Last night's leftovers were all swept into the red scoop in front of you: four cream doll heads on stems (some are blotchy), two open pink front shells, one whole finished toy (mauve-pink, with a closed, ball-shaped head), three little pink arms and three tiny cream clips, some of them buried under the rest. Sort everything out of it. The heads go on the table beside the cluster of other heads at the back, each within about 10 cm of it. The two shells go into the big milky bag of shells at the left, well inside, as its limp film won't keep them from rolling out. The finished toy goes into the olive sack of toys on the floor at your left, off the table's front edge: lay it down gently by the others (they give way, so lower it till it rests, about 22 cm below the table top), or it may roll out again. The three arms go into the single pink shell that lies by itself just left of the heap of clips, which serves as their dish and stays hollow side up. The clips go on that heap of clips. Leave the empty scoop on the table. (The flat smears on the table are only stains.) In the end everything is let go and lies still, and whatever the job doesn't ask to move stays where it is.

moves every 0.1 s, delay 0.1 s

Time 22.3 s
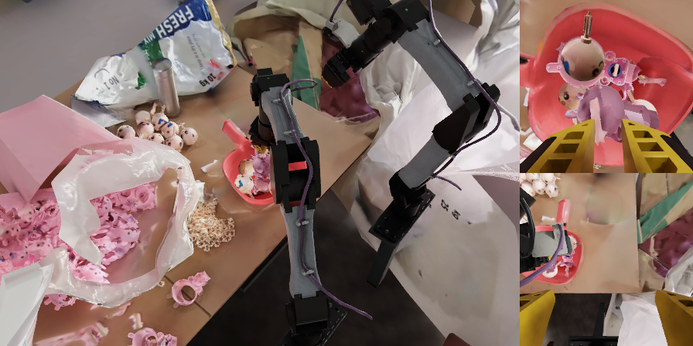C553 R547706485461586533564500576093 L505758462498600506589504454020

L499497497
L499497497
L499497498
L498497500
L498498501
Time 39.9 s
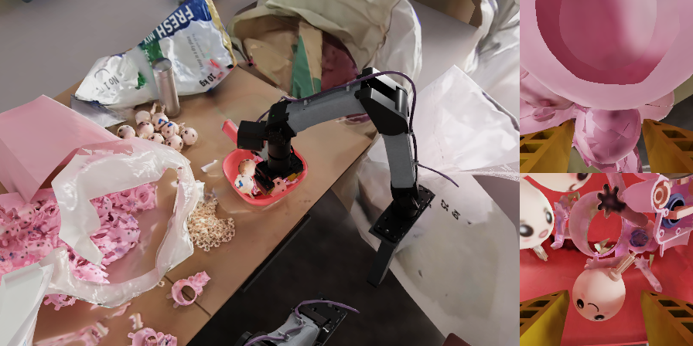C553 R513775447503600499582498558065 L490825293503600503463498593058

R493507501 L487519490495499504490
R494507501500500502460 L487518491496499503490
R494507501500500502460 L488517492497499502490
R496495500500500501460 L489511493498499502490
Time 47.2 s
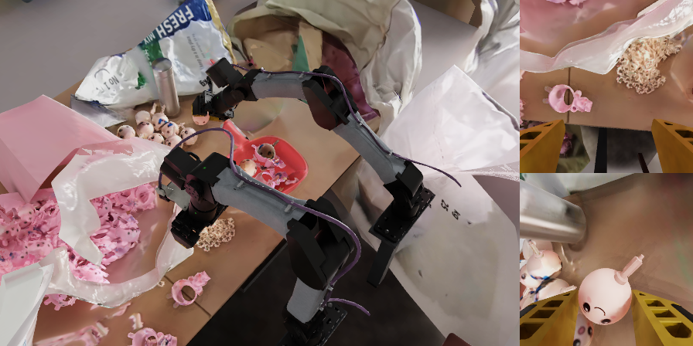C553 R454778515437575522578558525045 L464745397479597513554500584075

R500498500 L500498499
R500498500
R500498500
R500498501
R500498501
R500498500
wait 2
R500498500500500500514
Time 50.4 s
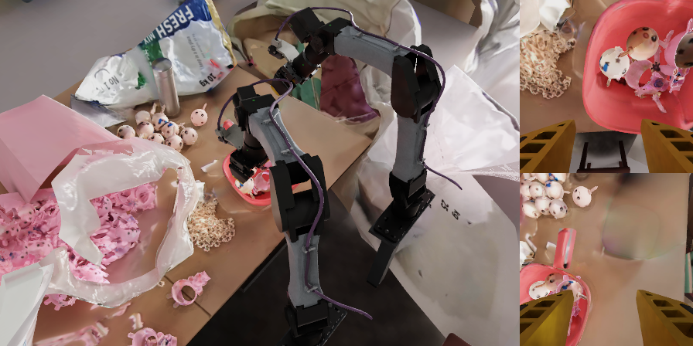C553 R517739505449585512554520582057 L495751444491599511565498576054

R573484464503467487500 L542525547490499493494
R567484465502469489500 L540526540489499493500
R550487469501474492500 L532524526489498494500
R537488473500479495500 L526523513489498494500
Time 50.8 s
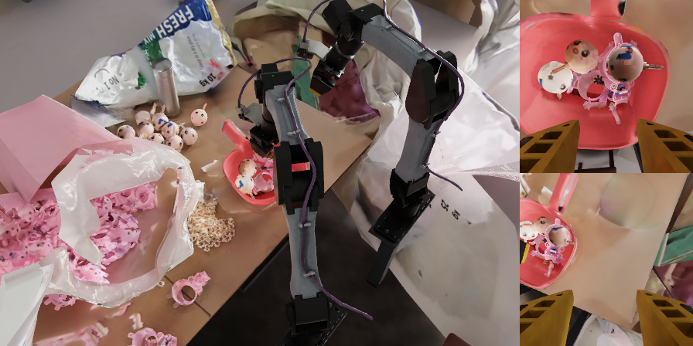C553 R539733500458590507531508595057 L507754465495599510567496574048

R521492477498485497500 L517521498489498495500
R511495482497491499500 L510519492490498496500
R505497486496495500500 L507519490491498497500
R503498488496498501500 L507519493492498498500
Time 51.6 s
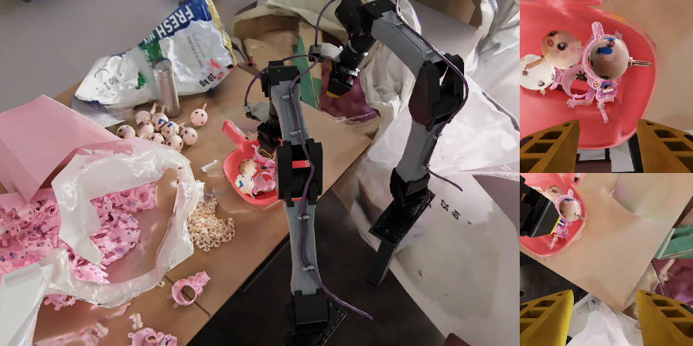C553 R545730496461592500516506599057 L511757467498600504566499575048

R501499496 L503509498497500499500
R501500498 L501503499
R500502499
R500503500
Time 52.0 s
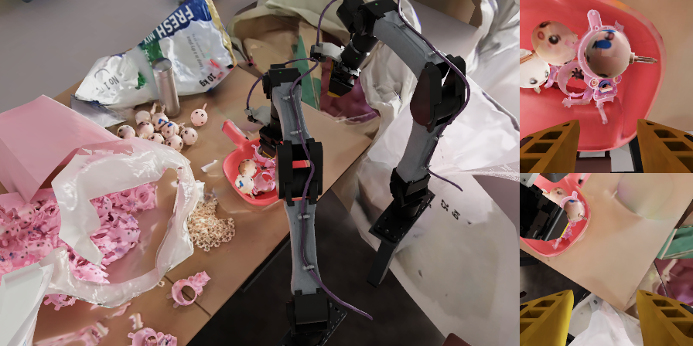C553 R546729494460592500516507599057 L512760467499600501566500575048

R500503500
R500503500
R500503500
R500503500
R500503500
R500502500
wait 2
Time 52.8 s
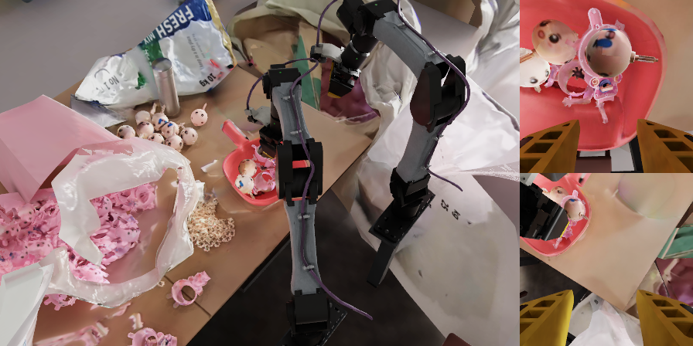C553 R546730494460592499516508598057 L512760467499600500566500575048

hold
L500510499504500505500
L500520498508500509500
L500524502511500510500
L497510519519500511500
L494497530521499510500
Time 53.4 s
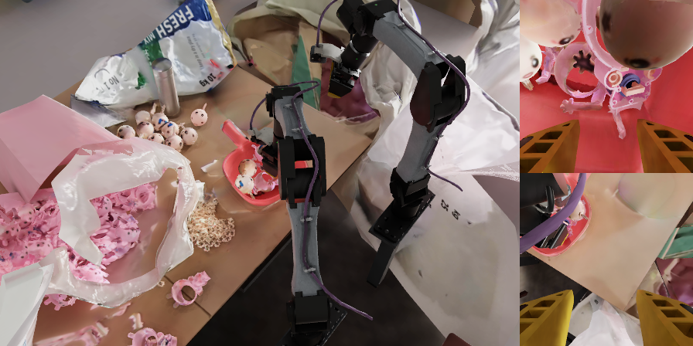C553 R546730494460592499516508598057 L514773459497600492567508574048

L492493528518499508500
L491493524515499507500
L490497522513499506500
L491497522513499506500
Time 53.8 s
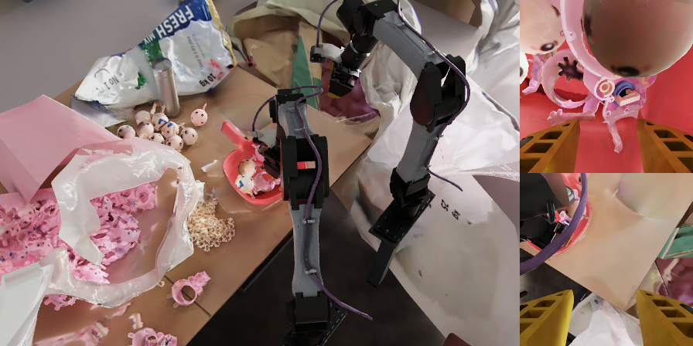C553 R546730494460592499516508598057 L515775460495600498567505574048

L491497522512499506500
L491496522512499506500
L491497522512499506500
L491496522512499506460
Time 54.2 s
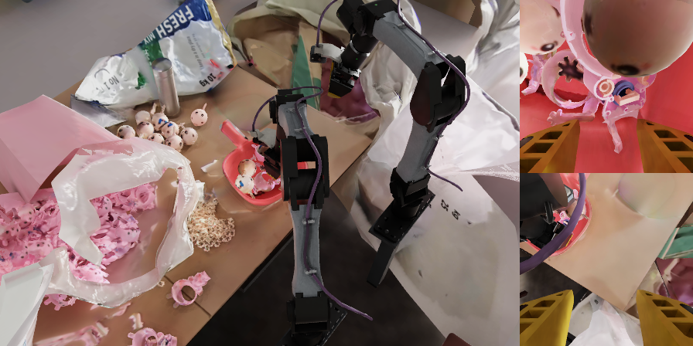C553 R546730494460592499516508598057 L515775460494600498567505574048

L491496522512499506460
L492497522512499505473
L493496517509499504492
L494494514508499503495
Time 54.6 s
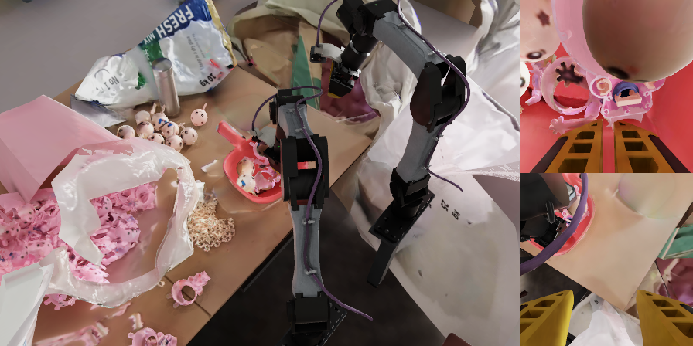C553 R546730494460592499516508598057 L514776463492600503567503575005

L495494512507499503500
L496494510506499502500
L497486512505499502496
L499478514504500501496
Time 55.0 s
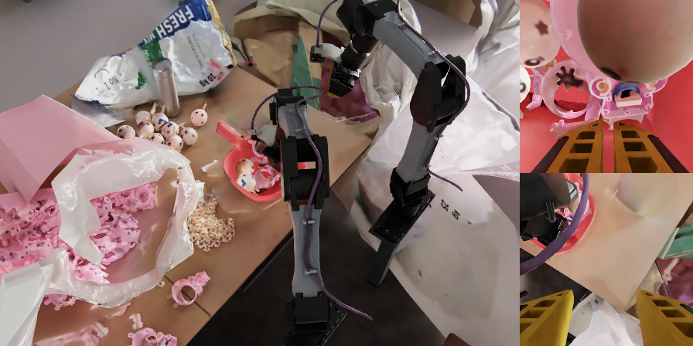C553 R546730494460592499516508598057 L513776465490599506566502575005

L501465513
L502458509
L503461499496500500496
L504469489491500499496
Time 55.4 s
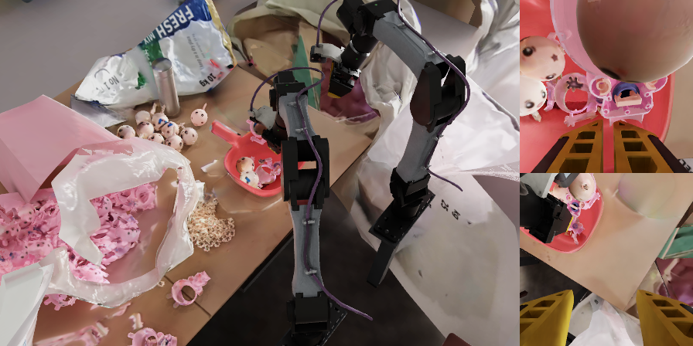C553 R546730494460592499516508598057 L511763473488598519566494575005

L505484481487500499496
L506494478486500498496
L506504476486500498496
L506509479487501498496
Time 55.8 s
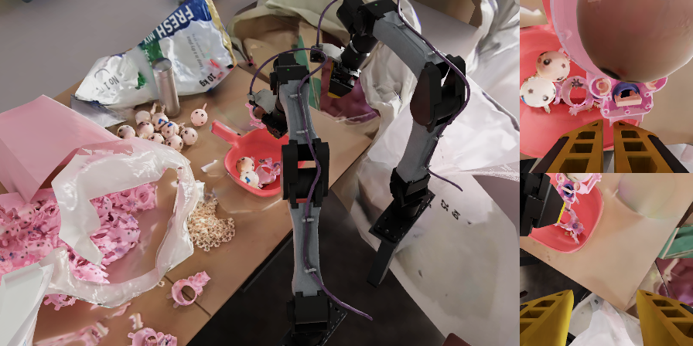C553 R546730494460592499516508598057 L511752475488597520565493575005

L506511482488501498496
L505510486490501498496
L505510487491501499496
L505509487492501499496
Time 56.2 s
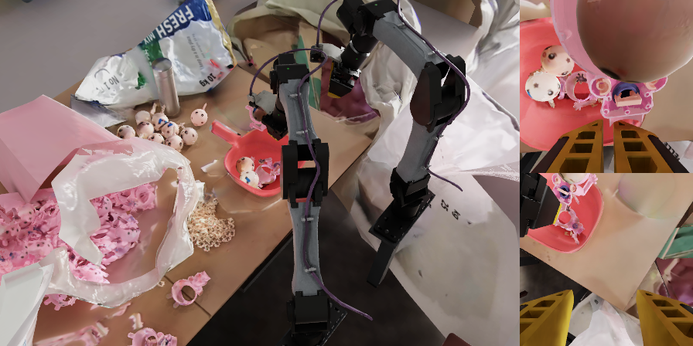C553 R546730494460592499516508598057 L511753473488598516565496576005

L505508488493501499496
L505506491494501499496
L504505493496500499496
L502503496
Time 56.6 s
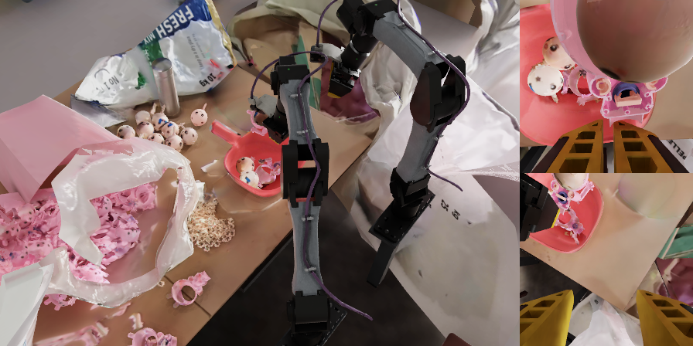C553 R546730494460592499516508598057 L512754471488599511566499575004

L501500498
hold
hold
L498497485499501497496
L496494470498502495496
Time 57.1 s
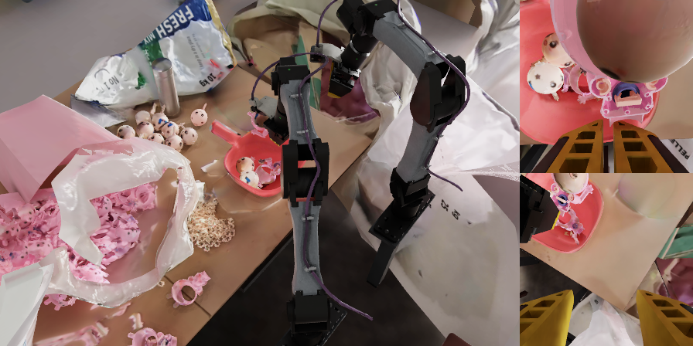C553 R546730494460592499516508598057 L512756469489599508566501575004

L493486455499504493496
L490468454506506492496
L485461454509506491496
L485464454509506491496
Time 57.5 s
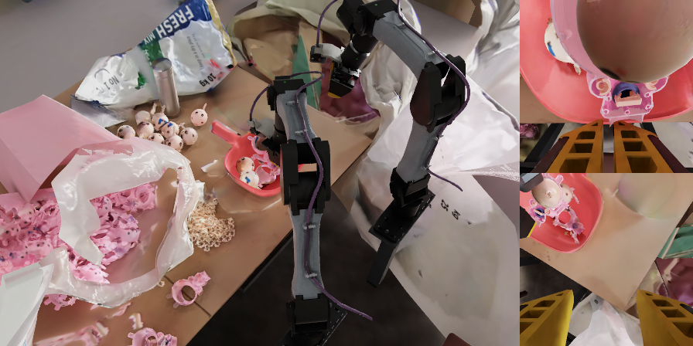C553 R546730494460592499516508598057 L512758451495600496568506573004

L488475453507507491496
L491484450505508490496
L492488448505508490496
L491488448505508491496
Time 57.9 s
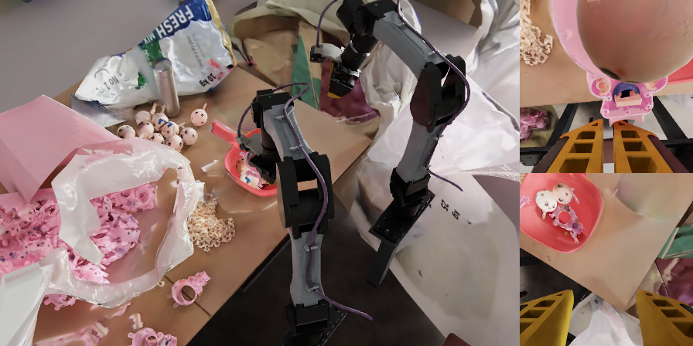C553 R546730494460592499516508598057 L508752433504600495570501571004

L491489447506508492496
L492491446505508492496
L494505456505508493496
L497516467505507494496
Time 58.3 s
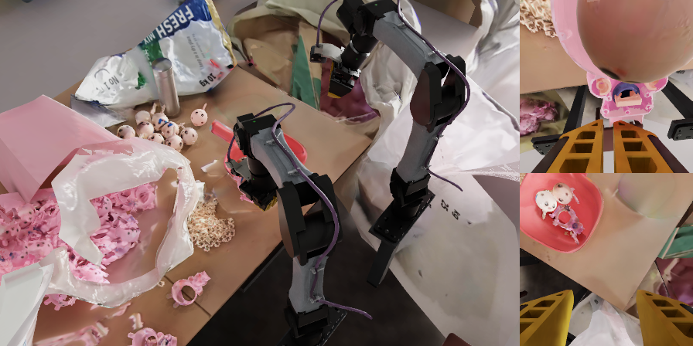C553 R546730494460592499516508598057 L504751414511599494572496569004

L500530484505507495496
L499536499507505497496
L497538509509504499496
L495540513510502500496
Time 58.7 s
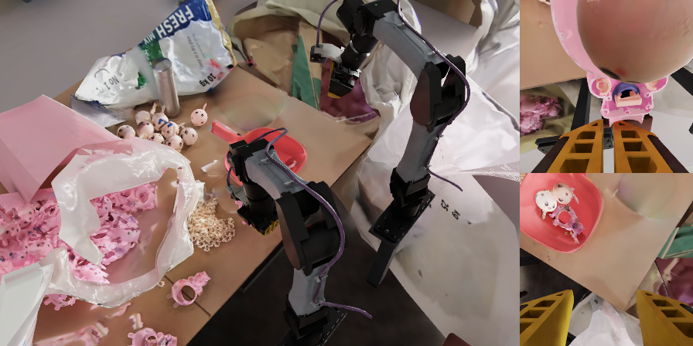C553 R546730494460592499516508598057 L505762404516598490575494566004

L495536513509501500496
L495532513508501500496
L495522513507500500496
L495516512507500500496
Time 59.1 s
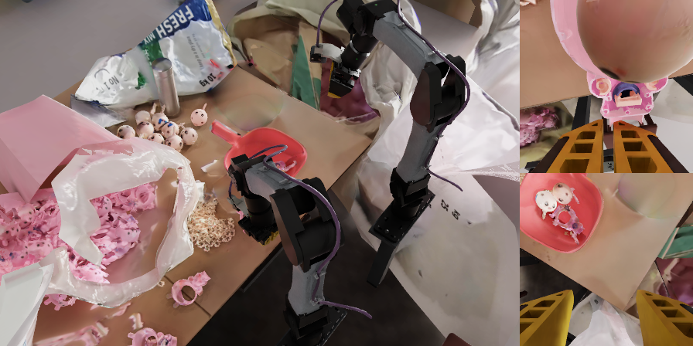C553 R546730494460592499516508598057 L505773405515599492576493565004

L496513510506500499496
L497513507505500499496
L498509505504500499496
L499506504504500498496
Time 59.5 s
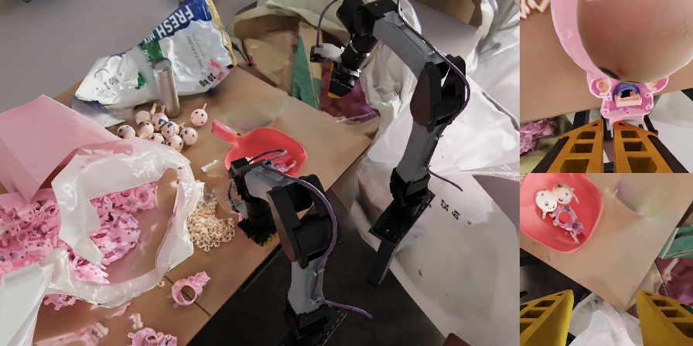C553 R546730494460592499516508598057 L504777406514599494576493565004

L498502505504500498496
L499502504504500498496
L499502503503500498496
L499502503503500498496
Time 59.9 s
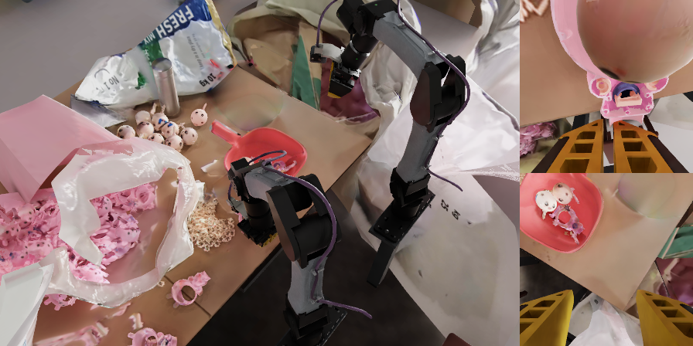C553 R546730494460592499516508598057 L504778407514599495576492565004

L500501502503501498496
hold
hold
hold
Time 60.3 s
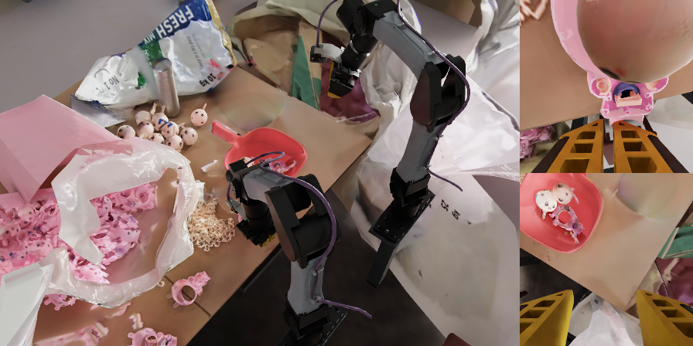C553 R546730494460592499516508598057 L504778407516599498576489564004

hold
hold
hold
hold
L499500500499499501516
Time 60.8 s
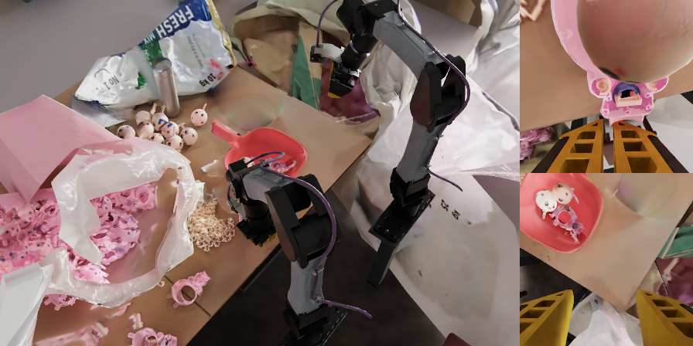C553 R546730494460592499516508598057 L504778407516599498576489564004

L499499500499500501516
L499499500500500501512
hold
hold
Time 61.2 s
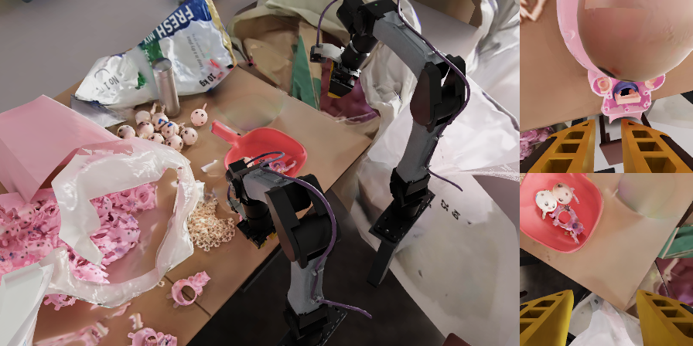C553 R546730494460592499516508598057 L504778407516599498576489564019

hold
R492505489502496497500
R484509478505492494500
R471514462510487489494 L498483500
R462512453516483488494 L496467500
R459510451519483487494 L482454494500495503500
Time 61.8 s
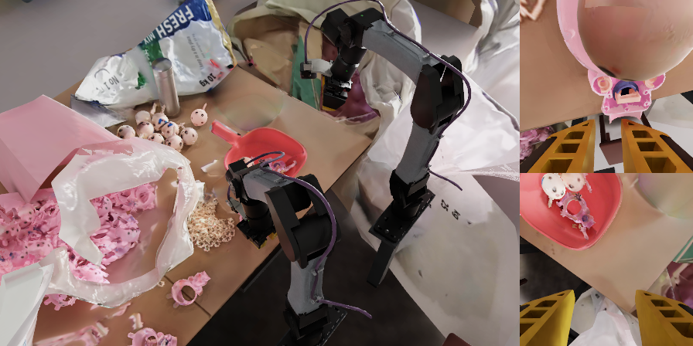C553 R540736484470595495504506600053 L504777407516599498576489564019

R461512455520484487500 L467447487501491507500
R461514459518486485494 L450453472500486510500
R461517459517486484500 L440460463498483512500
R459520459515486482494 L433465459498481514500
